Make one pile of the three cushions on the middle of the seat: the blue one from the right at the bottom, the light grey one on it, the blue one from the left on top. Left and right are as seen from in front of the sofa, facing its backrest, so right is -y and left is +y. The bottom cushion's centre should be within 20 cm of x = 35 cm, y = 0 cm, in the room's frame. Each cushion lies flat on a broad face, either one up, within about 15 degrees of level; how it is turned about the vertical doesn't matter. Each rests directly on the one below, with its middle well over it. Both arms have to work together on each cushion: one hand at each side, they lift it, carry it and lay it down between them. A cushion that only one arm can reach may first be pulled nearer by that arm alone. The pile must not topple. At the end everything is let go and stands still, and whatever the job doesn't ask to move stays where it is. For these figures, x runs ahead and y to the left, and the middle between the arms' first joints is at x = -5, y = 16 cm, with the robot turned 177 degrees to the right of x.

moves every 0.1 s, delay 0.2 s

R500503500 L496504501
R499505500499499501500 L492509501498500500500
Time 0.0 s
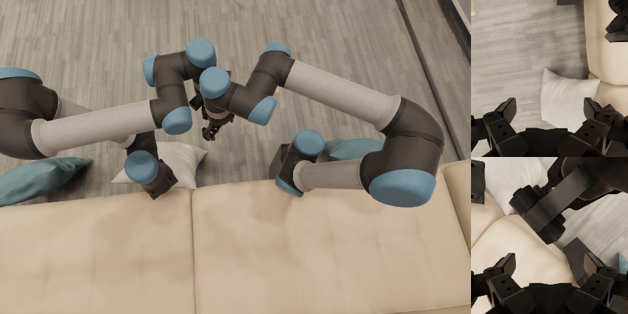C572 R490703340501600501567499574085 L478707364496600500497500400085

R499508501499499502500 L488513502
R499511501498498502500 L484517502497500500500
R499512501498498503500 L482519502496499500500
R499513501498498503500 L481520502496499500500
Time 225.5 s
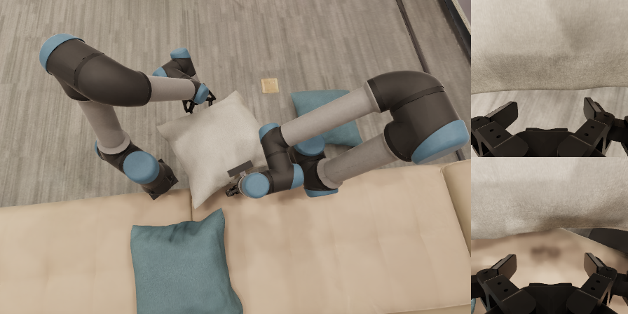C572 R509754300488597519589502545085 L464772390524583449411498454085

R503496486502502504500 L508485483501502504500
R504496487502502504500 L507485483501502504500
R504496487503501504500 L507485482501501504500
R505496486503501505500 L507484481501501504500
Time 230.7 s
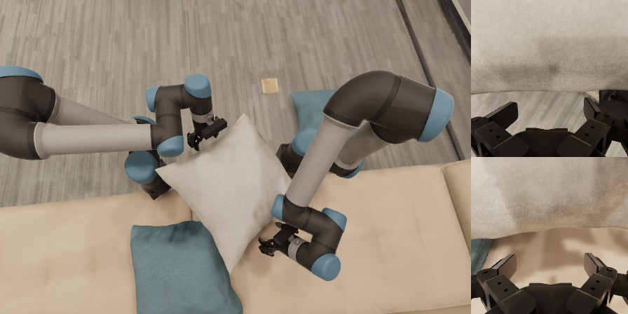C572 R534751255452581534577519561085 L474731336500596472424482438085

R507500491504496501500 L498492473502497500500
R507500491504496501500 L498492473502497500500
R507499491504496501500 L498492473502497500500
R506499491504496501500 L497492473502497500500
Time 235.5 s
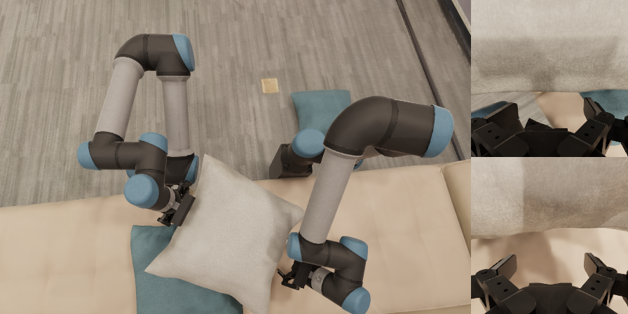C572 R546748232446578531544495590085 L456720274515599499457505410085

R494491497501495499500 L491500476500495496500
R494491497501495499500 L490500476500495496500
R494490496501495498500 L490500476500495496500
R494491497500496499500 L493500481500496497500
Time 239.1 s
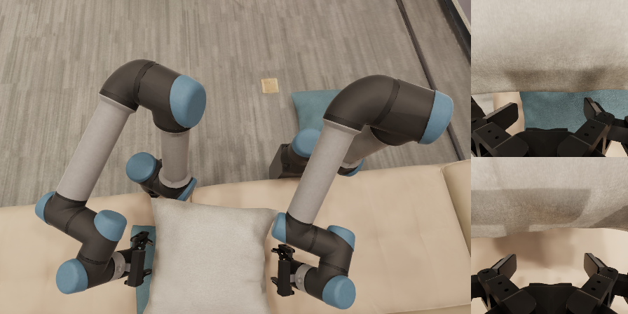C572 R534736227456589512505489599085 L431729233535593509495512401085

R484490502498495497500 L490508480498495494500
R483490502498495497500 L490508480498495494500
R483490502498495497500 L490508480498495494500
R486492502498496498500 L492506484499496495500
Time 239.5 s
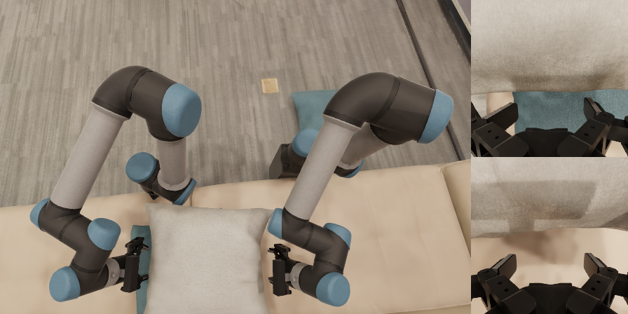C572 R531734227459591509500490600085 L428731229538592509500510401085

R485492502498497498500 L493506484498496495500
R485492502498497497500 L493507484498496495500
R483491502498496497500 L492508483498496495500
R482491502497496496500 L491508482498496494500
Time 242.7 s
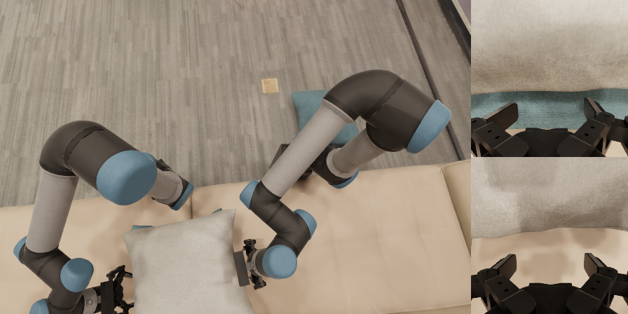C572 R513734228478597489478506597085 L414750206554584507522495403085

R497506501 L503507502
R497505501 L503506502
R497505502 L504506503
R497504502 L504506503
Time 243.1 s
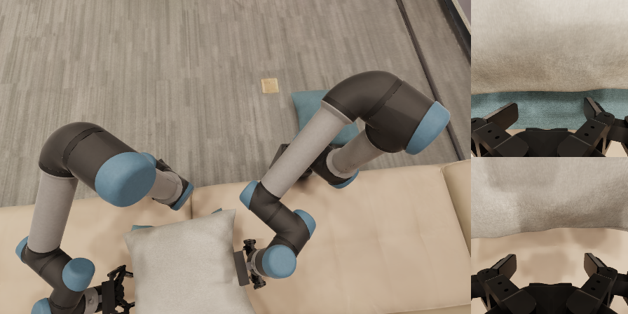C572 R513736228478597489478506597085 L414752206554584507522495403085

R497504502 L504505503
R497504502 L504505503
R497504501 L503505503
R497504501 L503505502
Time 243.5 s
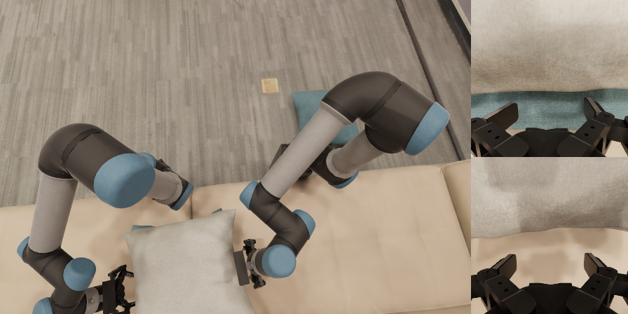C572 R513737228478597489478506597085 L414753206554584507522495403085

R497504501 L503505502
R497505501 L503505502
R497504501 L504505503
R497503502 L504504503
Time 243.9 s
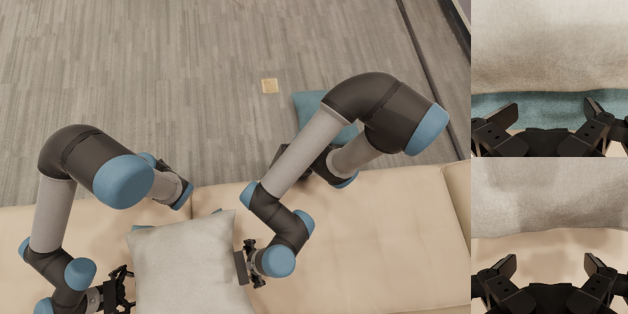C572 R513737228478597489478506597085 L414754206554584507522495403085

R497502502 L504503503
R497501502 L504503503
R497501501 L504502503
R497501501 L504502503
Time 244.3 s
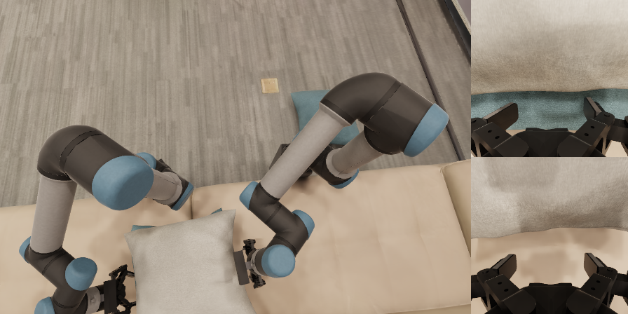C572 R513738228478597489478506597085 L414755206554584507522495403085

R497500501 L503501503
R497500501 L504501503
R497500501 L504501503
R497500501 L504501503
R497500501 L504501503
R497500501 L504501503
R497500501 L504501503
R497500501 L504501503
R502501503 L498504501
R507501504 L493506500
R508501504 L492507500
R513499505 L487505498
R516497505 L484504497
R520495506 L480502496
R523494506 L478502495
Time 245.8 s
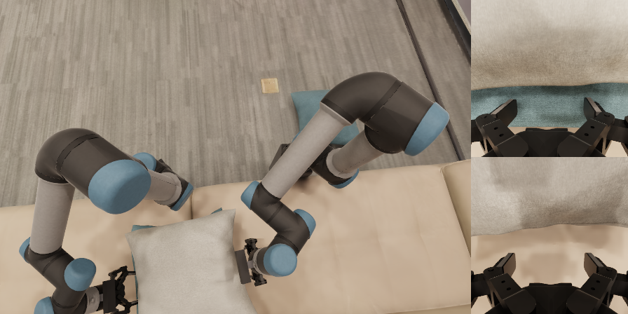C572 R515739229477597490478505597085 L412756206555583508522495403085

R524493507 L476501495
R523493506 L477501495
R518495510500500499500 L482495499500501502500
R512497513500500498500 L487489503500501504500
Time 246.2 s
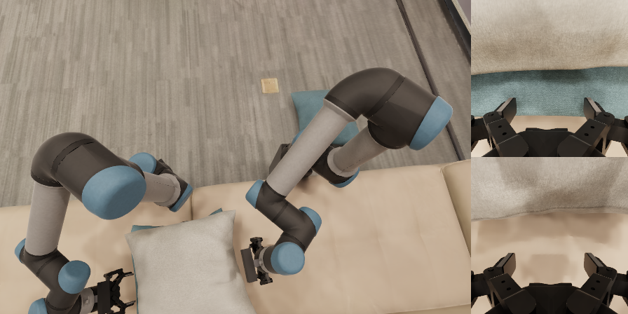C572 R520737230477597489478506598085 L407757204555583508522495403085

R508499516500501497500 L491484507501502506500
R505501518500501497500 L493480509501502507500
R503501519500501496500 L494478510500502508500
R502502520500500496500 L496477511500502508500
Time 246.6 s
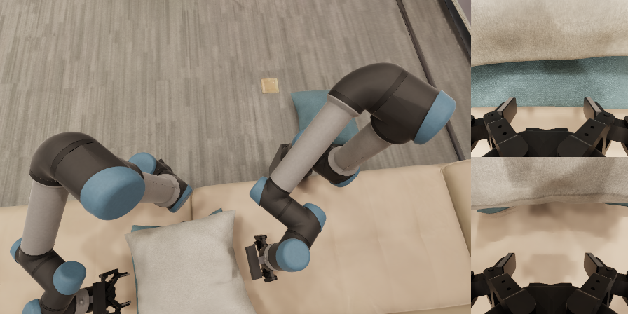C572 R523737233479597489479506598085 L405755205552585508521496402085

R502502520500500496500 L497477512500502508500
R502502521500500496500 L498477512500502508500
R502501517 L499482510501502506500
R502501517 L500483511501502507500
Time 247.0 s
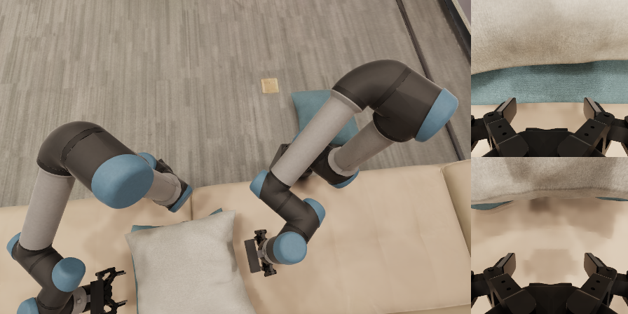C572 R523737237482598489479507598085 L403749207546588507520497402085

R501501517500501497500 L501483512500502507500
R501501518500501497500 L501482513500502507500
R501502520500501496500 L502480514500502508500
R501502521500501496500 L502480515500502508500
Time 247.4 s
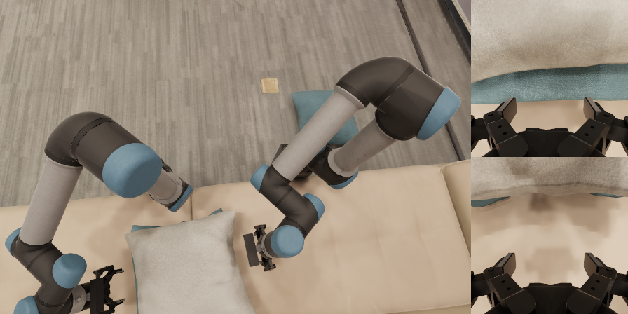C572 R523737240484598489480507598085 L403745209542590506518499402085

R502502521500500496500 L503479515500502508500
R502502521500500496500 L503479515500502508500
R502502521500500496500 L503480515500502508500
R502502517500500497500 L502484513500502506500
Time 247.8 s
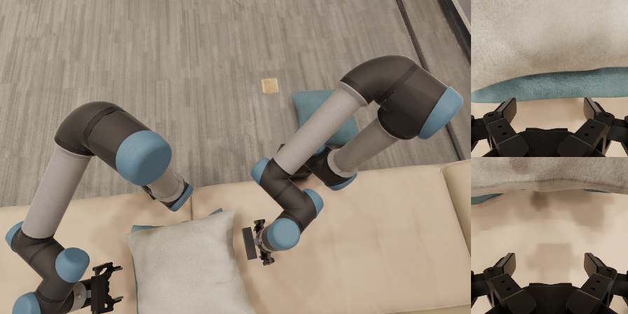C572 R523738246487599489481508598085 L403740212535593505516500401085

R501502516 L503485513500502506500
R501502516501501497500 L503487513500502505500
R501502516 L504487513500502505500
R501501515 L505488512500501505500
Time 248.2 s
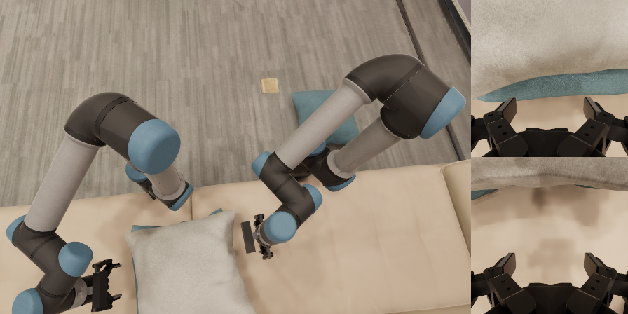C572 R524738249489599489481509598085 L404736215530595505515500401085

R501501514500501497500 L505489512500501505500
R502501513 L505490511500501505500
R502502512 L504491511500501504500
R502502511 L504492510500501504500
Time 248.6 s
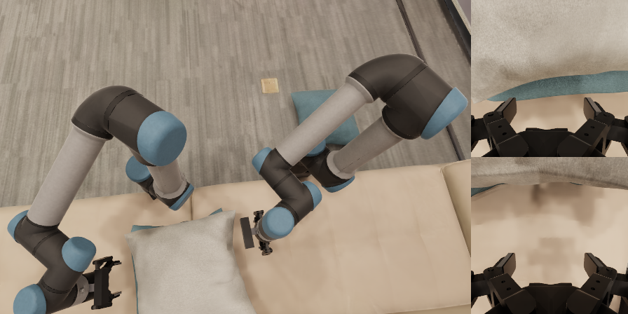C572 R524738253491599490482508598085 L404733217526596504514501401085

R501502510500500498500 L503493509500501503500
R501501510 L503493508500501503500
R501501509 L503494508
R501501508 L503495507500501502500
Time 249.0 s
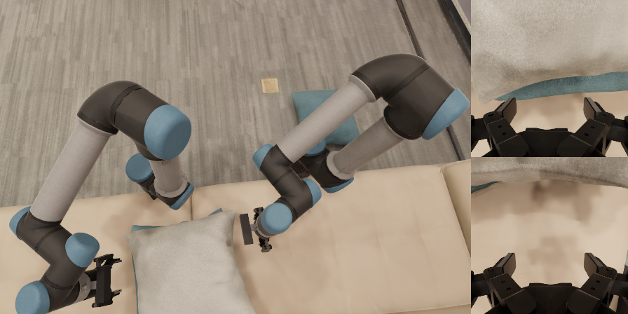C572 R524738255493599490482509598085 L405731218524597504513501401085

R502501507 L503496507
R502501507500500499500 L503496507500501502500
R502501506 L503497506
R501501506 L502497506
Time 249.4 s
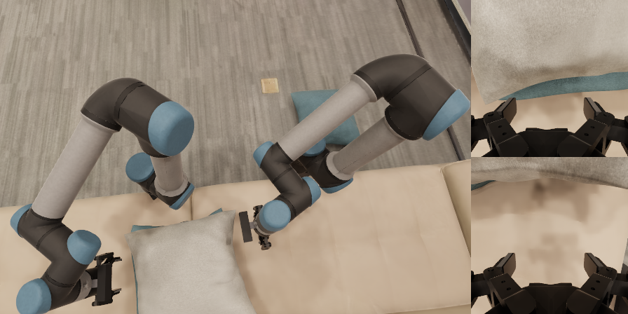C572 R524739257494599490482509598085 L405729220522598503512501401085

R501501505500500498500 L502497506500501502500
R501501505 L502497506
R501501505 L502497505
R501501505 L502498505
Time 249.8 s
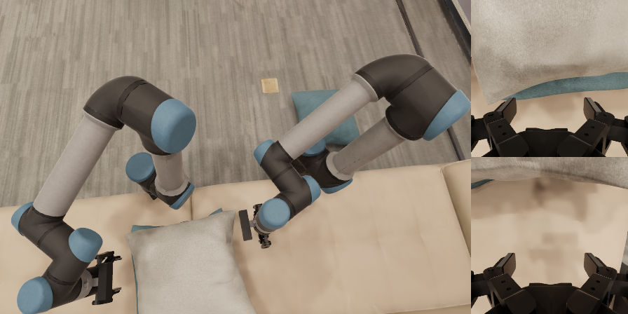C572 R524739258495599490482509598085 L406728221520598503511500401085

R501501505 L502498505500500501500
R502501505 L502498505
R502501504 L502498505500500502500
R502501504 L502498505
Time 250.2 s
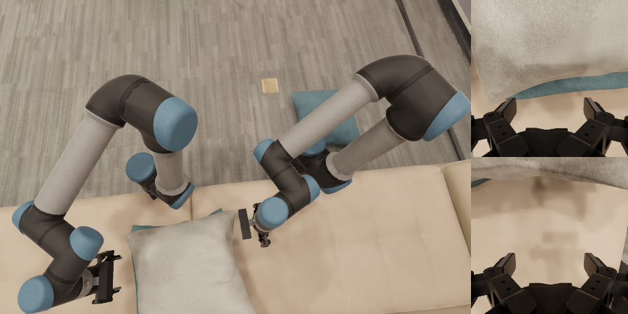C572 R524739259495599489482510598085 L406728221519598502511500401085

R502501504 L502498505
R501501504 L502498505
R501501503 L502499504
R501501503 L502500503
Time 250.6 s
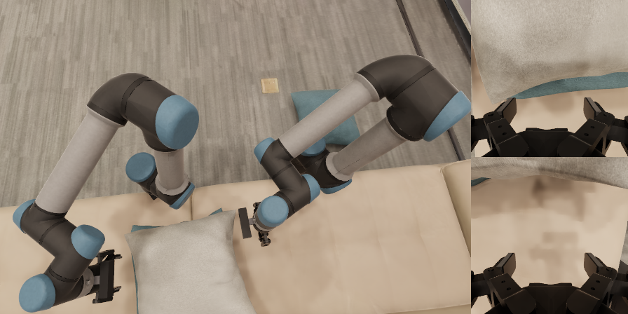C572 R524739259495599489482510598085 L406727222518598502511500401085

R501501502 L501500503
R502500502 L501501503
R502500501 L501501503
L501501502
L501501502
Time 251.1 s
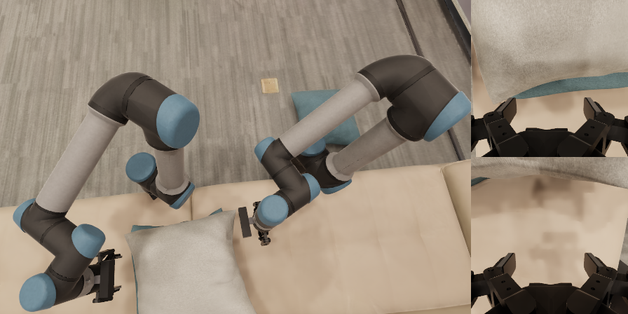C572 R524739260495599489482510598085 L406727222518598502511500401085

hold
R500501505500501498500 L502497505500501502500
R500502510 L504493508500502504500
R499502514500501496500 L506489512499502505500
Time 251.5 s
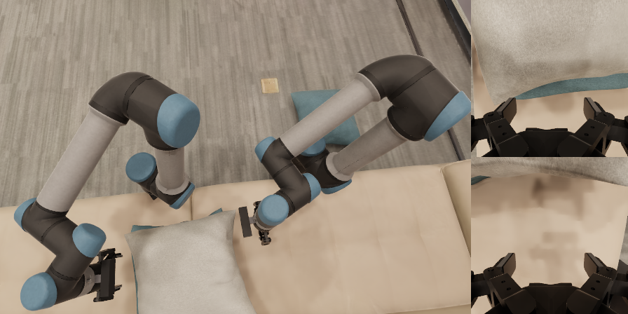C572 R524739260496599490483510598085 L407727223518598503511501401085

R499503518500501496500 L508487514499502506500
R499503519500501496500 L509486515499502506500
R499503520500501496500 L509485516499502507500
R499503520500501496500 L509485516499503507500
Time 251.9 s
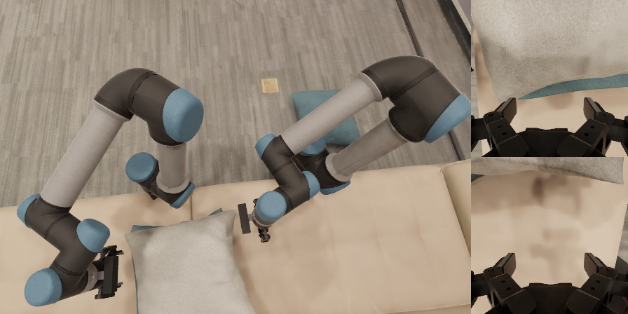C572 R524740264499599490484510598085 L408724226513599502509501400085

R499503521500501496500 L509485517498503507500
R500502516500501497500 L507488513499502505500
R500502516 L508490513498502505500
R500503517500501497500 L509491514499502505500
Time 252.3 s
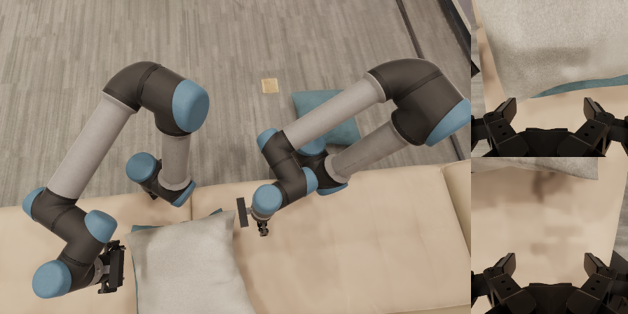C572 R524740268502599490485511598085 L410721230508600501507500400085

R499503518500501497500 L510491516499502505500
R499504519500501496500 L511490517499502505500
R499504520500501496500 L511490518498502505500
R499504520500501496500 L512490518498502505500
